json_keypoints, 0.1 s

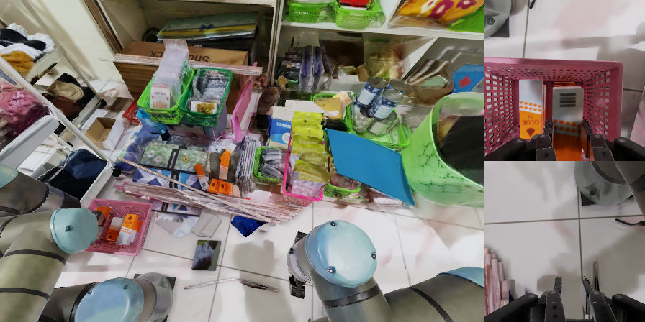R 122 -118 176, 0 0 -100, -99 17 0, 24. L 197 481 143, 1 0 -100, 0 100 0, 32. Camera 81 -1 757, 51 6 -86, 8 -100 -2
{"right": {"points": [122.2, -117.8, 295.9, 144.1, -121.8, 175.9, 100.7, -114.2, 175.8]}, "left": {"points": [195.8, 480.4, 263.1, 196.9, 506.9, 143.2, 196.8, 454.6, 143.0]}}

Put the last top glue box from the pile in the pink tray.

{"right": {"points": [122.1, -117.9, 296.1, 143.7, -121.9, 176.1, 100.8, -114.4, 176.1]}, "left": {"points": [194.8, 480.5, 219.7, 195.5, 506.6, 99.7, 195.6, 454.6, 99.7]}}
